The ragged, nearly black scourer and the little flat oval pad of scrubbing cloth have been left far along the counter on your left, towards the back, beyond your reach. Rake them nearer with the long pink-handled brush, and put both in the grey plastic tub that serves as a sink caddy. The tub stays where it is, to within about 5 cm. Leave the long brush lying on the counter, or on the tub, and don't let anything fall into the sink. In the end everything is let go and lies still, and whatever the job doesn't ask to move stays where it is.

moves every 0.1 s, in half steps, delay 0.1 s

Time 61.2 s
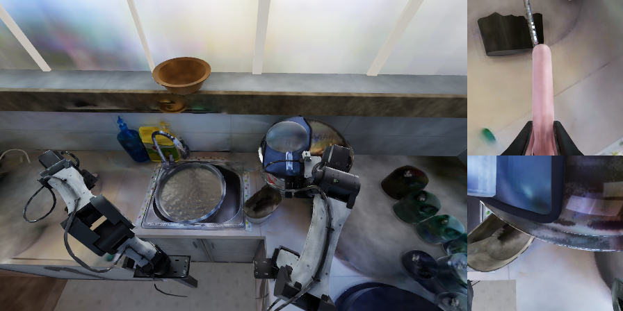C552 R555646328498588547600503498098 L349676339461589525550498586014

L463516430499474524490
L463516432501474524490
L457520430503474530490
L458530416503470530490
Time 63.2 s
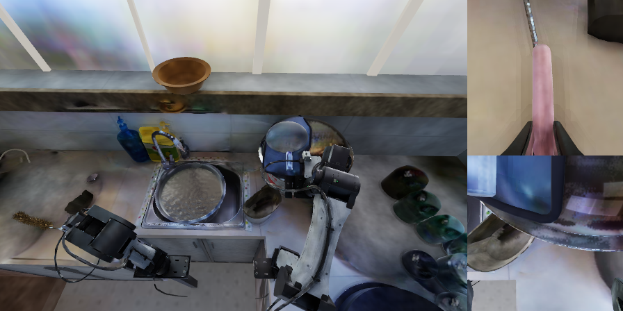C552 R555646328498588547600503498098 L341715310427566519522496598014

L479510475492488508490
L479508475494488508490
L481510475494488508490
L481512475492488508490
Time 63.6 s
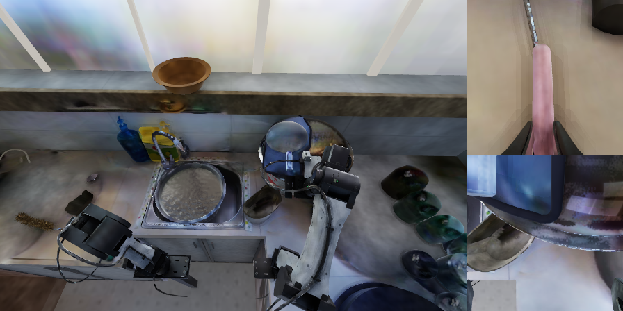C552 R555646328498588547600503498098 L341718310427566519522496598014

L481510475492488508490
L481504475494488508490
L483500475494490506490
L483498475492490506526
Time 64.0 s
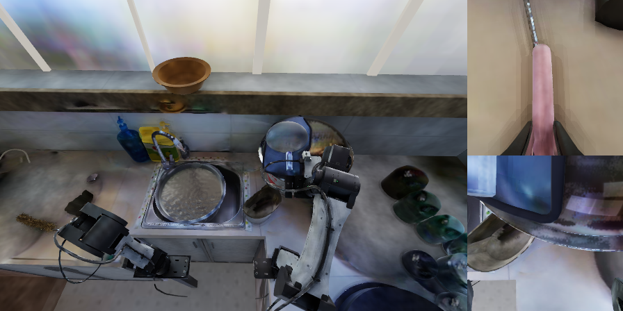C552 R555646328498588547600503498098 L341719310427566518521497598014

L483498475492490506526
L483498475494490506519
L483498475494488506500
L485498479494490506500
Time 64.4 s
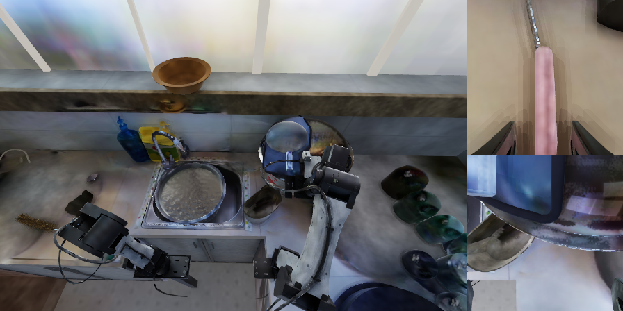C552 R555646328498588547600503498098 L341719309426565517520497598039

L489498485494494504500
L490496492496496502500
L492496496
L494496500
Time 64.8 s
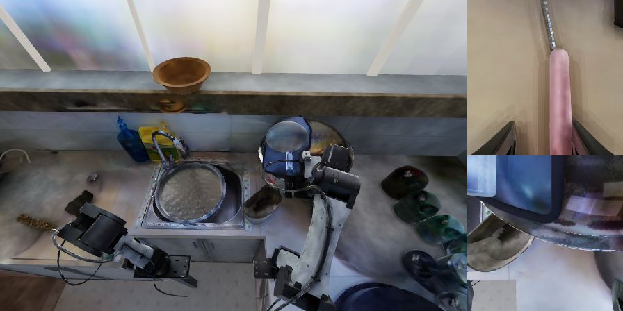C552 R555646328498588547600503498098 L340720307425565513517500599039

L494496502
L496496504
L496496504
L496498504
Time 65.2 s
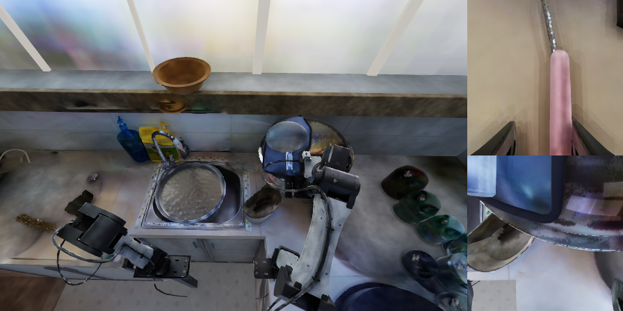C552 R555646328498588547600503498098 L339719307425564512517500599039

L498498502
hold
hold
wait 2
L508454500500502492522
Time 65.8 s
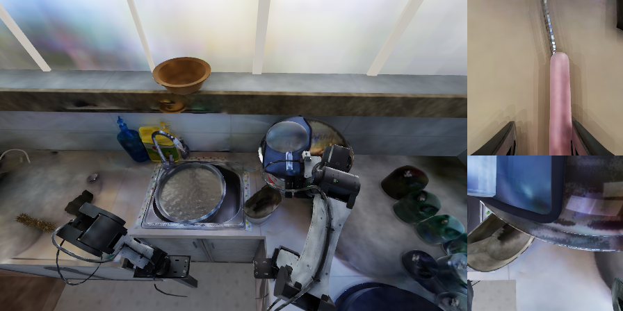C552 R555646328498588547600503498098 L339719307425564512517500599039

L514410501499502484522
L503386512498510492520
L479384527500518504510
L476430533494532502507
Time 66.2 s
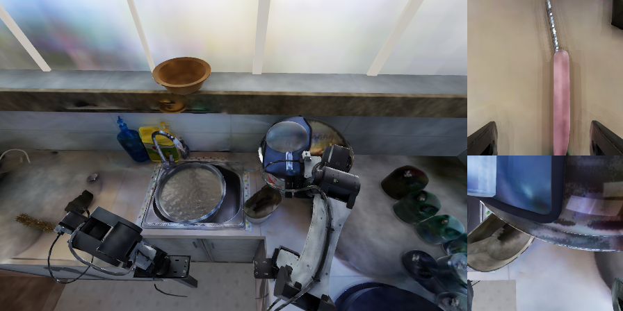C552 R555646328498588547600503498098 L342709306433574509518504598068

L480466537488542497500
L480482541484550497500
L480494545482554495500
L482498545480556495505
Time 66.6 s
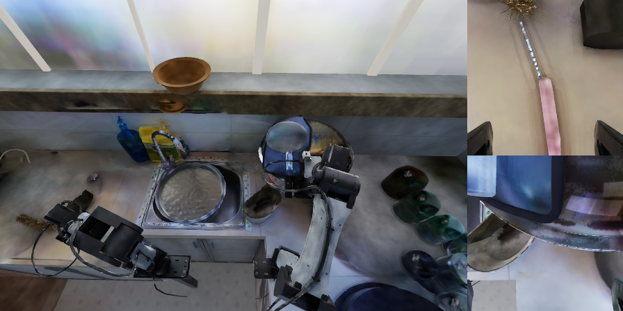C552 R555646328498588547600503498098 L338703310437576516535510593072

L480496545482556495505
L480494545482556495505
L480492545482556495500
L480494545482556497500
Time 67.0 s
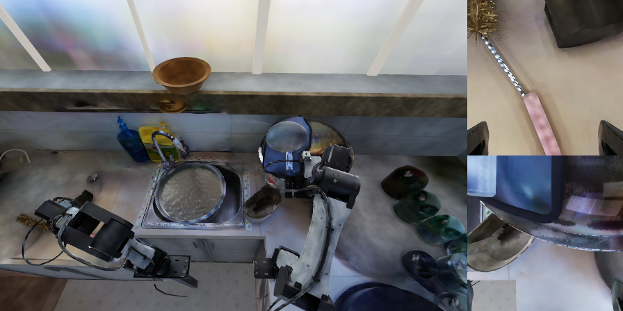C552 R555646328498588547600503498098 L334703315447582522559517579078

L480494547484556497500
L482494547484556495505
L484494549484556495505
L482494551484558497505
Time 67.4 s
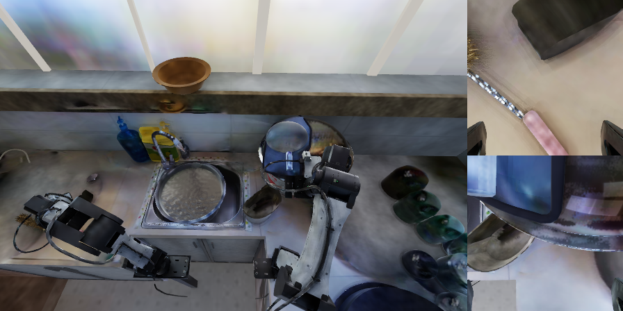C552 R555646328498588547600503498098 L330702319457587525577522560082

L482496551484558497500
L483498553484558495500
L485498557484558495500
L485496557484558497505
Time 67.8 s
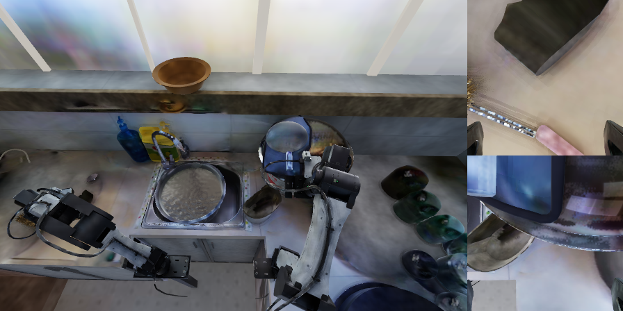C552 R555646328498588547600503498098 L326701324467591524591523536086

L485498557486558497505
L485498555486558495505
L485500553484558495500
L488502551486554495500
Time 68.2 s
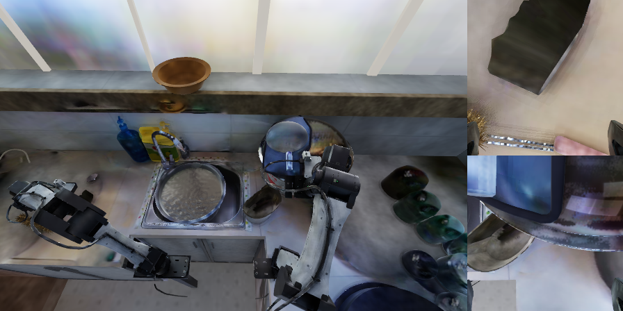C552 R555646328498588547600503498098 L323700329478595521597521508092

L488502547488548497500
L490504542490542498500
L494506532494530500500
L499508528494526498505
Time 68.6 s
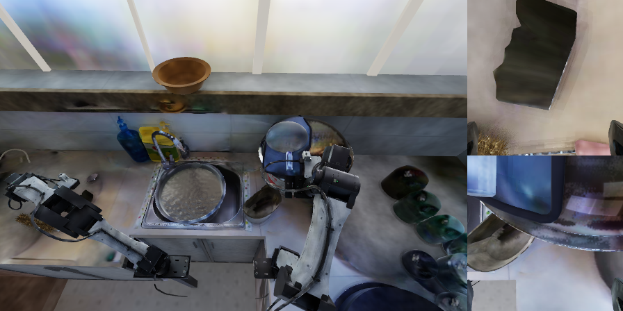C552 R555646328498588547600503498098 L320699334485597519597518485093

L501508526492524496505
L497508530492526498500
L496510532492526498500
L499510528492522498500
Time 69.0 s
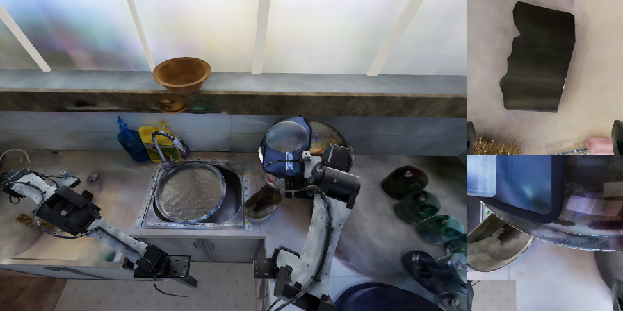C552 R555646328498588547600503498098 L319699336488598516595516474097

L501510522496516498500
L505512516498510498500
L507510514498506498500
L509510514
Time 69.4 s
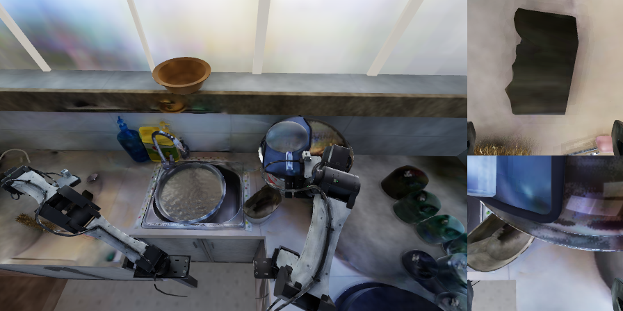C552 R555646328498588547600503498098 L317699338489598515593515468097

L507510514
L507512512
L506508508
L504504504
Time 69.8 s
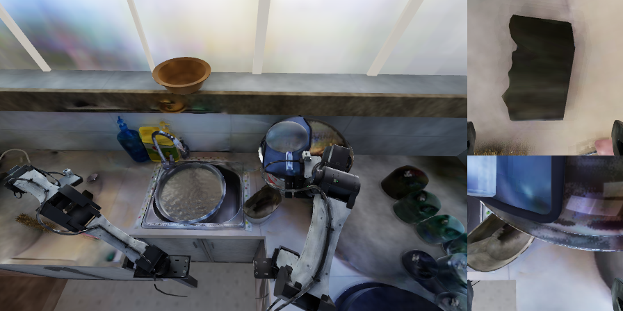C552 R555646328498588547600503498098 L318700339490599514593514466097

hold
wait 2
L501524518498508496500
L498546538496516494500
L498562546496520494500
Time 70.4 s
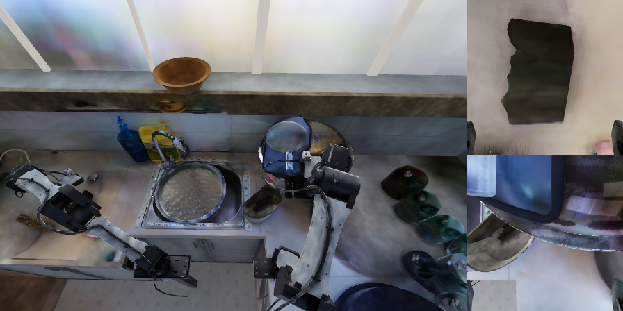C552 R555646328498588547600503498098 L318701341491599514593513464097

L498562542496520494500
L499540528498514498500
L493528516500508502500
L494522508
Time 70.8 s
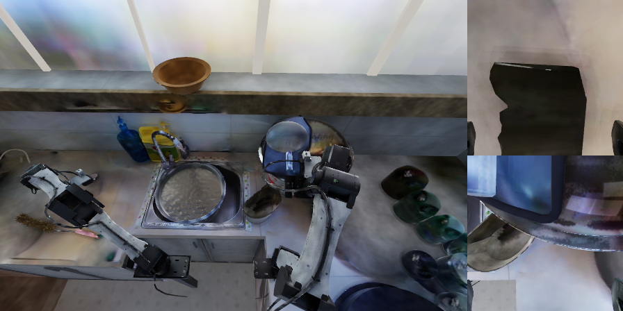C552 R555646328498588547600503498098 L319712347497599511589508456097

L494524504
L502532498
L508534496
L506526496
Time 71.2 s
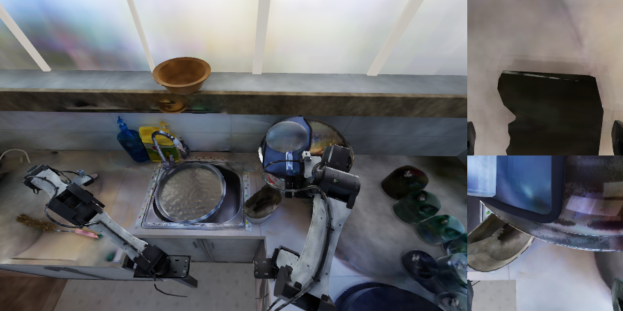C552 R555646328498588547600503498098 L317715348495599513589510455097

L506524496
L504526496
L506530496
L506530496
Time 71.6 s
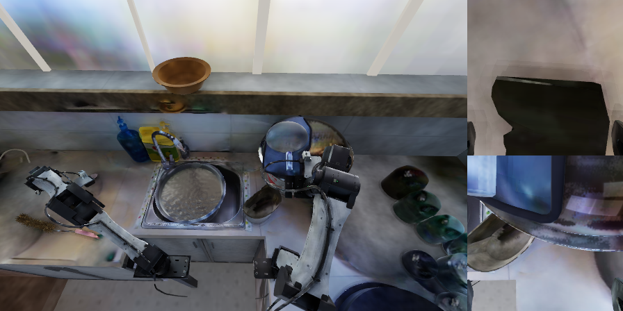C552 R555646328498588547600503498098 L317717348495599513589510455097

L508524496
L508520496
L508516496498502496494
L506514496498502496494
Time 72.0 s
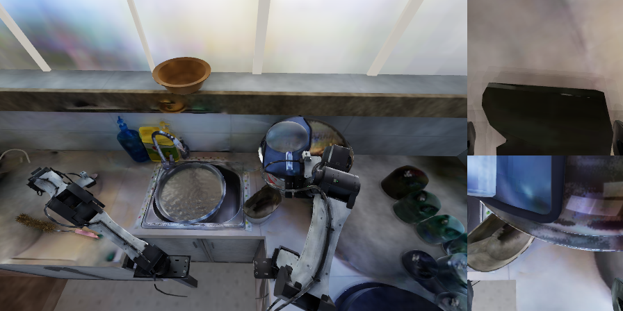C552 R555646328498588547600503498098 L317718348495599512589510455096

L504512496498500498488
L504512496500500498488
L504508496500500498488
L504502498500500498488
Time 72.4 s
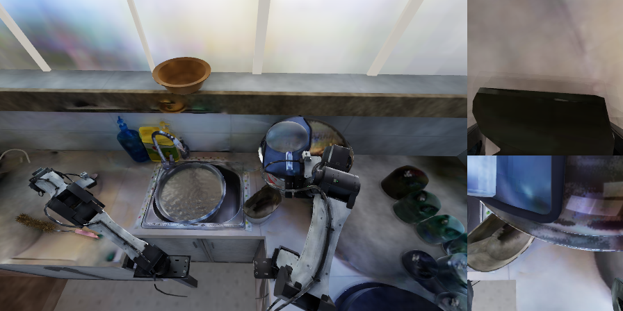C552 R555646328498588547600503498098 L318720348496599512589509455080

L500500498500500500488
L500500500500500500488
L500500500500500500488
L498498500500500500488
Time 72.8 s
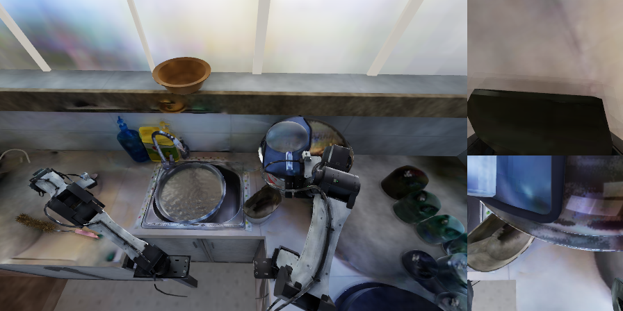C552 R555646328498588547600503498098 L318720348497599512589508454062

L500498500500500500488
L498498500502500500488
L498498500500500500494
L498498500500500500494
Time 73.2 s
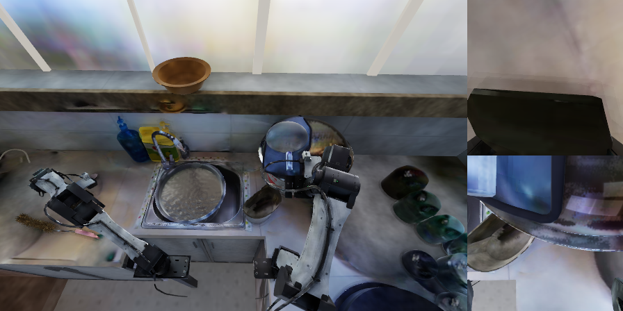C552 R555646328498588547600503498098 L318720348497599512589508454059

L498498500500500500494
L498498500502500500504
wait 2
L508470496
L518442491
L523416487
L519412489
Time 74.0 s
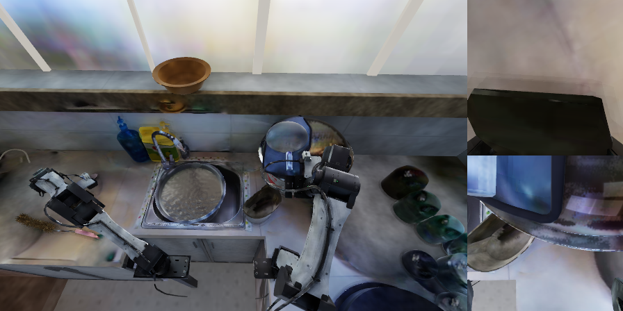C552 R555646328498588547600503498098 L320719347499599510589506454059

L522400493506500510500
L534396492506500510500
L545394488506500508500
L558400493506502508500
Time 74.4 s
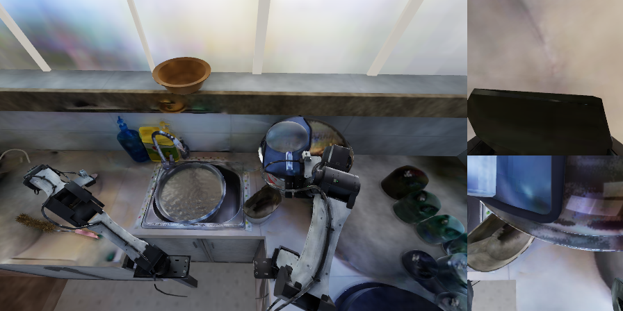C552 R555646328498588547600503498098 L324709345498599511588507454059

L572412497506504510500
L582422502506504510500
L556440505506500510500
L554444501506498510500
